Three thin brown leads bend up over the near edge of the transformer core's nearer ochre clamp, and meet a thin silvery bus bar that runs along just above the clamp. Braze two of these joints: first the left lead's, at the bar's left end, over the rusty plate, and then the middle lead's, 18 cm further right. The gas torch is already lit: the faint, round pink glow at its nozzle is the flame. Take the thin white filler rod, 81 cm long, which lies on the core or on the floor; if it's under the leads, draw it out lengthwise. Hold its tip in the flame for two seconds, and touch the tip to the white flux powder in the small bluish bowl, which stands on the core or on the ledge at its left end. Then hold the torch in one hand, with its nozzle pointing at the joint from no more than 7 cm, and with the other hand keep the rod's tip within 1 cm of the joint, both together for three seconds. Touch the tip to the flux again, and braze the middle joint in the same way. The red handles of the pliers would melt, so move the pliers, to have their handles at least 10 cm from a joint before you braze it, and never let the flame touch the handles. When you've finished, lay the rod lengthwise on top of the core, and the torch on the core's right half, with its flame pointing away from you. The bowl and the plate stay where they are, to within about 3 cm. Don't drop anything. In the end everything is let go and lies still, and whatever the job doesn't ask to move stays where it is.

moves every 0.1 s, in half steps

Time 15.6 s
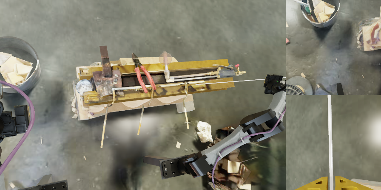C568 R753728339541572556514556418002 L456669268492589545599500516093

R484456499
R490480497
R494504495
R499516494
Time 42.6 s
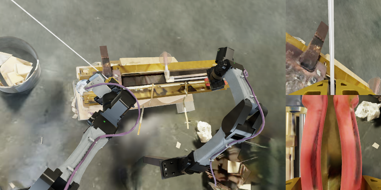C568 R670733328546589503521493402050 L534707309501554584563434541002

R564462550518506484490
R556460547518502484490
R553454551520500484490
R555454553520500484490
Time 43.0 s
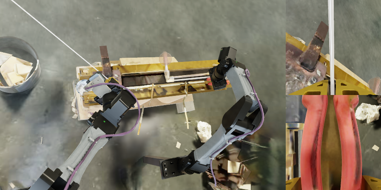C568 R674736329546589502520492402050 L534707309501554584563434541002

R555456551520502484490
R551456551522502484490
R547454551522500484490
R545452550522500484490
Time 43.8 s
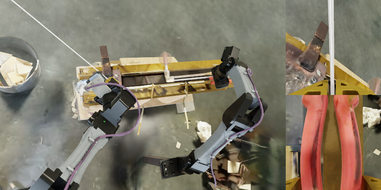C568 R680738331546589501519491402050 L534707309501554584563434541002

R534446541521502486490
R532446541521502486490
R532448541521502486490
R532446541521502486490
R529452537519500486490
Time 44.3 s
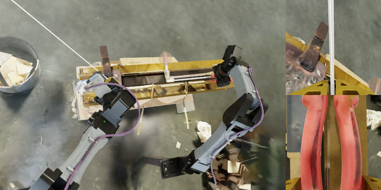C568 R682736334548588505519496402050 L534707309501554584563434541002

R522462526513500487490
R513474511507500491490
R507478507505500494490
R504482504504500496490
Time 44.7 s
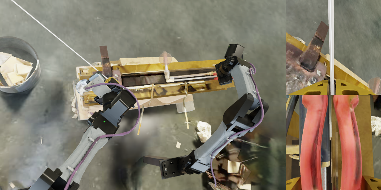C568 R684734336551586508519498402050 L534707309501554584563434541002

R502484504
R500486502
R500486502
R500488502
R500488502
R500488502
R500488500
R500490500
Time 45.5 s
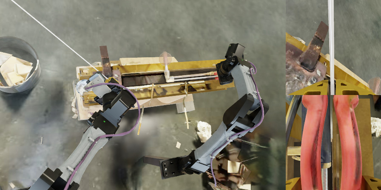C568 R684732337552585509519499402050 L534707309501554584563434541002

R500494500
hold
R498506498
R498506498
R498506498
R498506498
R498506498
R498506498
R498506498
R498506498
R501514484
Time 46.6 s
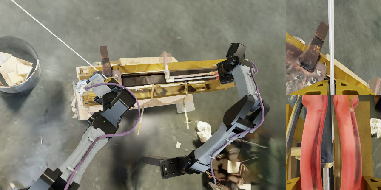C568 R684731337552585510519500402050 L534707309501554584563434541002

R503520468
R506528452498500498490
R509522451
R509510471
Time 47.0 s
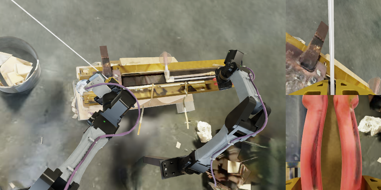C568 R685736329551585507519497402050 L534707309501554584563434541002

R509506485506498497490
R507508491506498497490
R503510490
R503514492
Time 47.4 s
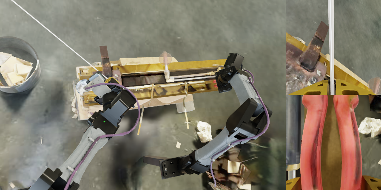C568 R685737328553585509519498402050 L534707309501554584563434541002

R502516496
R500518496
R500522496
R499526494
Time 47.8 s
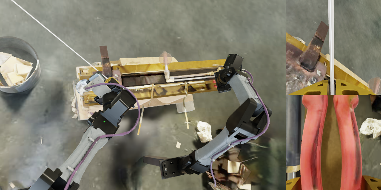C568 R686738328553584510519500402050 L534707309501554584563434541002

R499528494
R499526494
R499524492
R499524492
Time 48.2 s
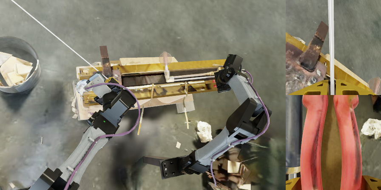C568 R686739328553584511519501402050 L534707309501554584563434541002

R499524492
R497524490
R497524490
R497522490
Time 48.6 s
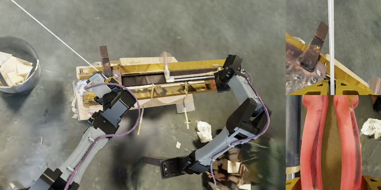C568 R686740328553584511519501402050 L534707309501554584563434541002

R499518494
R500514496
R500512498
R500512498
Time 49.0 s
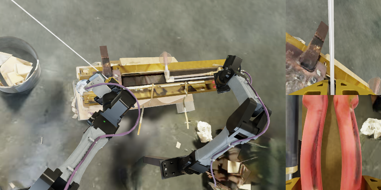C568 R686740328553584511519500402050 L534707309501554584563434541002

R498512498
R498512498
R498510498
R498506498
hold
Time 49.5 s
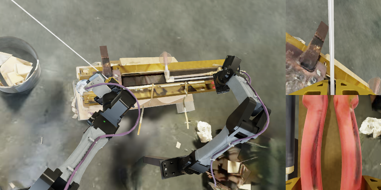C568 R686741327553584510519499402050 L534707309501554584563434541002

hold
hold
R500500500500500500514
R500500500500500500510
R500500500500500500509
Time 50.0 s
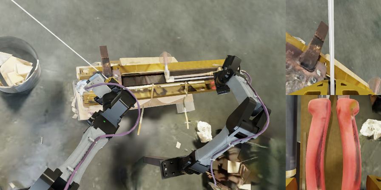C568 R686741328555583511519500402060 L534707309501554584563434541002

R494504495
R492506495
R492506495
R493476493
R492446495
R478428496498492504490
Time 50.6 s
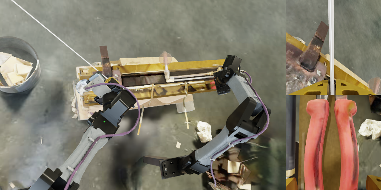C568 R686741327554583509519499402060 L534707309501554584563434541002

R468412497500486504490
R438422492500476504495
R417438490499466506500
R417466490497468508500
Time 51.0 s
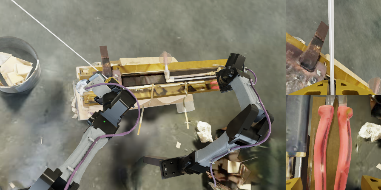C568 R683730327555583513526499403050 L534707309501554584563434541002

R409486485493464511500
R409492483493464511500
R417490482493466509500
R409482489497464510500
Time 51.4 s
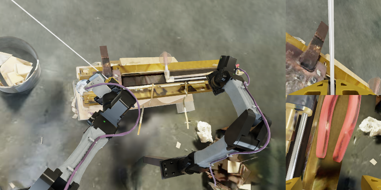C568 R669731323549586517543494410050 L534707309501554584563434541002

R406480491499462510500
R415484488499466510500
R411484488499464510500
R407484489499462510500
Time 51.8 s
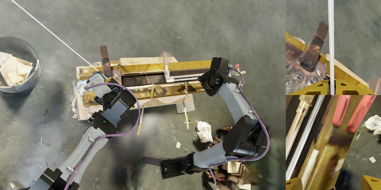C568 R657730321543587522558492419050 L534707309501554584563434541002

R415486488499464510500
R411484490499462510500
R407486487497462510500
R415488486497466510500
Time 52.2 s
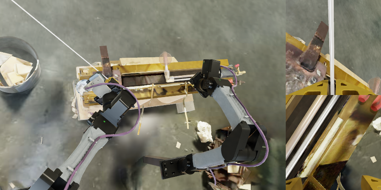C568 R645729320537589528572492431050 L534707309501554584563434541002

R409488483495464512500
R408490477495462512500
R416490476495466510500
R410490474493464511500
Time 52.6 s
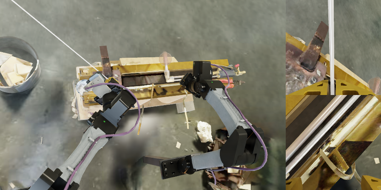C568 R633729320530590532583493444050 L534707309501554584563434541002

R408490473493462511500
R416490472491466511500
R412490470491464511500
R409490467491464511500
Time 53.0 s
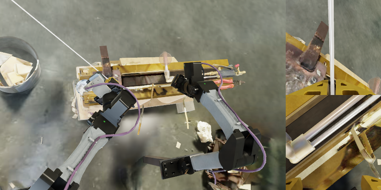C568 R621729318522591534591493459050 L534707309501554584563434541002

R418490470491466509500
R412488470493464511500
R416488472493466511500
R418486472493468511500
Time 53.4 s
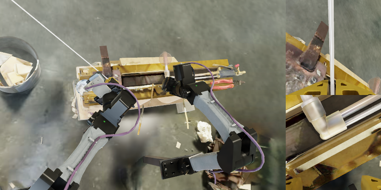C568 R611729316516593534596494473050 L534707309501554584563434541002

R440484478495476510500
R449482483495480510500
R453480486495482510500
R449480487495480510500
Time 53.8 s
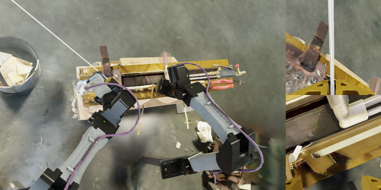C568 R603729313511594533599494484050 L534707309501554584563434541002

R449480489497482510500
R455482490497484510500
R461484490497486508500
R463484490495486508500
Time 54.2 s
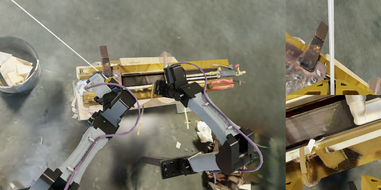C568 R599729312508594533599495490050 L534707309501554584563434541002

R461484492495488508500
R461486492495488508500
R467490491495490508500
R475494490495492508500
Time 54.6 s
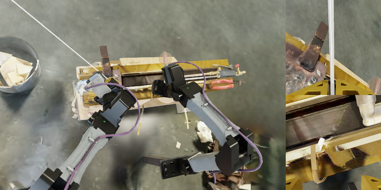C568 R596727313506594534600496494050 L534707309501554584563434541002

R481496490493494507500
R481496492495494508500
R483496492495494506500
R483496492495494506500
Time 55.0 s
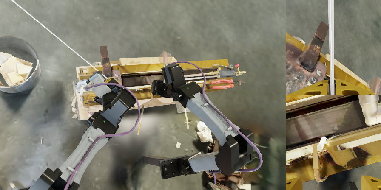C568 R596728312505594533600497495050 L534707309501554584563434541002

R485496493495496506500
R488496495
R492496497
hold
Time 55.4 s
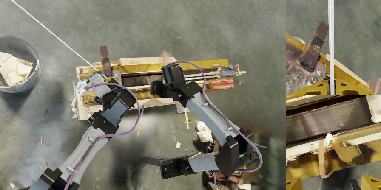C568 R594727311502595532600499497050 L534707309501554584563434541002

hold
hold
hold
hold
R490520503500490500489
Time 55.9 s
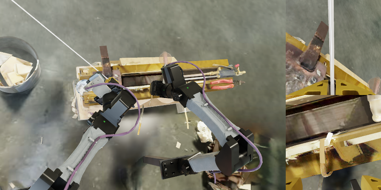C568 R594727311502595532600499497050 L534707309501554584563434541002

R482536504500480500489
R480546502498476500494
R480554502498478502500
R486554501498482502500
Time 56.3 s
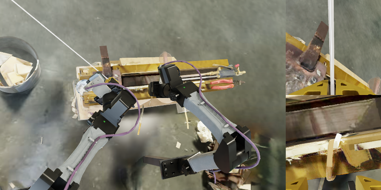C568 R591730312499595531600499506040 L534707309501554584563434541002

R488550499500484502500
R488544501500488502500
R492536499500490500500
R494534499500494500500
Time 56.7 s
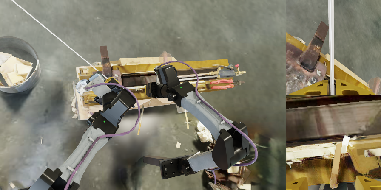C568 R590734312497595530599500512040 L534707309501554584563434541002

R498536498
R500540496
R501542494
R501536494
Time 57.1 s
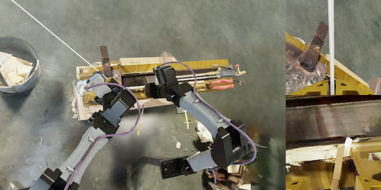C568 R589737312497595530599499513040 L534707309501554584563434541002

R500528496
R500524496
R500522496
R501520494
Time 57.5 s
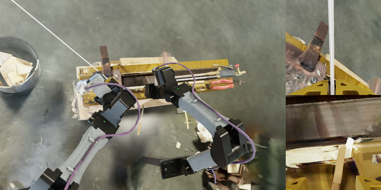C568 R589739312497595530599499513040 L534707309501554584563434541002

R500512498
hold
hold
hold
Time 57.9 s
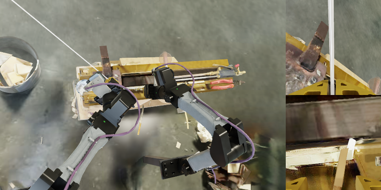C568 R589740312496595530599500513040 L534707309501554584563434541002

hold
hold
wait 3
R502500498500500500466
R502500498500500500466
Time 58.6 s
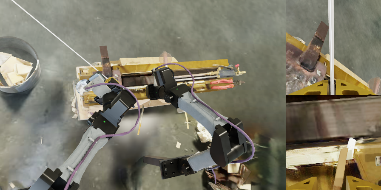C568 R589740312496595530599500513013 L534707309501554584563434541002

R500500498500500500484
hold
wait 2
R500500500494500499500
R498502500488500499500
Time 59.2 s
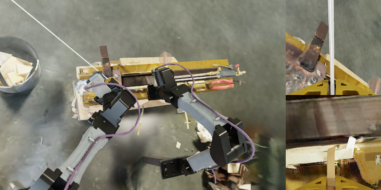C568 R589741311497596529599499513003 L534707309501554584563434541002

R498506500484500499500
R498506500480500498500
R498504498484500499500
R496502496488500501500
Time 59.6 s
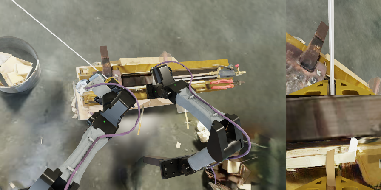C568 R589741312499597524599498514003 L534707309501554584563434541002

R498500496492500501500
R498500498494500503500
R496500500494500503500
R496500500494500503500
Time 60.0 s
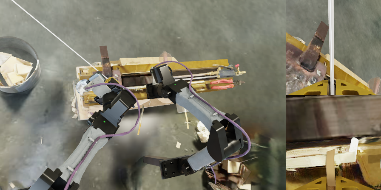C568 R589742312498597523599498514003 L534707309501554584563434541002

R498498500494500501500
R498498500
hold
hold
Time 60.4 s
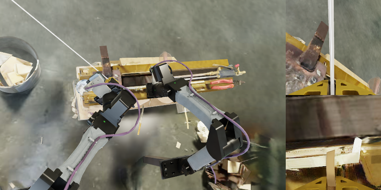C568 R588742312497598521599500514003 L534707309501554584563434541002

hold
hold
hold
R504500500500500498531
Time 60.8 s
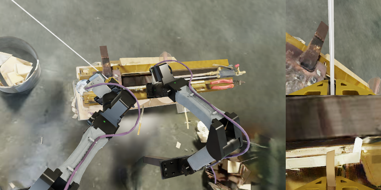C568 R588742311497598520599500514010 L534707309501554584563434541002

R504500500500500498531
R502498500502500498516
R502498502
R502498502
R502498502
R502498502
R502498502
R502498502
R502498502
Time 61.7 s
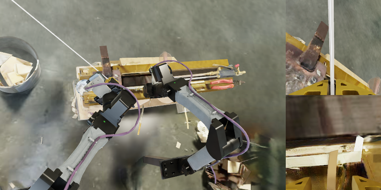C568 R588742311497598520599500515033 L534707309501554584563434541002

hold
hold
hold
hold
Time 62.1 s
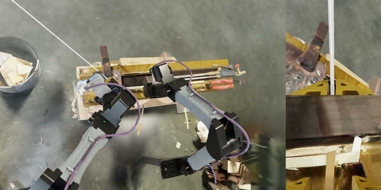C568 R588742311498598520599499514033 L534707309501554584563434541002

hold
R502468498
R502436498
R513418507502508502506
R523406516506514503506
R550426525508528501500
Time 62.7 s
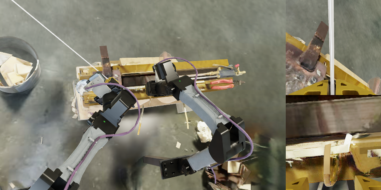C568 R590734313498598521599499512038 L534707309501554584563434541002

R576452525504540496500
R590470526505548494500
R592474531507552495500
R560474526508538499500
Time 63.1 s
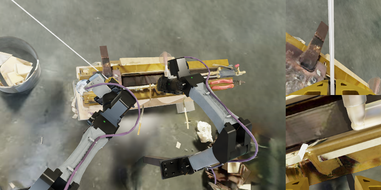C568 R604732316506597522599496490038 L534707309501554584563434541002

R560472528508538499500
R565472532510540499500
R554472529510534499500
R565474532510538497500
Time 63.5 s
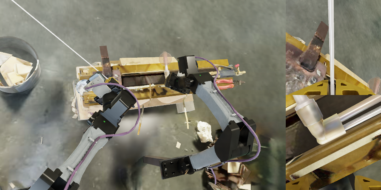C568 R613731318511597523597495474038 L534707309501554584563434541002

R567476534510542497500
R551478531508534497500
R565482532508538497500
R572490529504542496500
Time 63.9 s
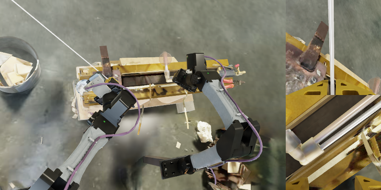C568 R622728323516595526590496457038 L534707309501554584563434541002

R558496524502534496500
R568500526502538496500
R570502527502540496500
R556502523500534496500
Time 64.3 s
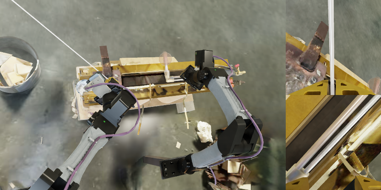C568 R631727326521594525582496443038 L534707309501554584563434541002

R568500524502538496500
R572500525502542496500
R558500522500534496500
R570502523500540496500
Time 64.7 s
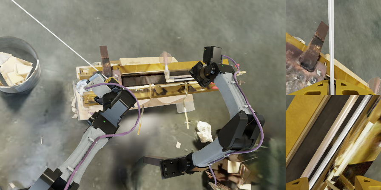C568 R641726330527593523571497429038 L534707309501554584563434541002

R572502521500542496500
R559504518500536496500
R569504516500538496500
R575504519500542496500
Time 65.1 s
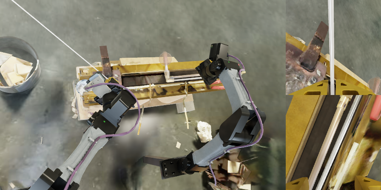C568 R650726333532593520558498418038 L534707309501554584563434541002

R561504518500534496500
R565506514500538496500
R559506510498536496500
R559504516498534496500
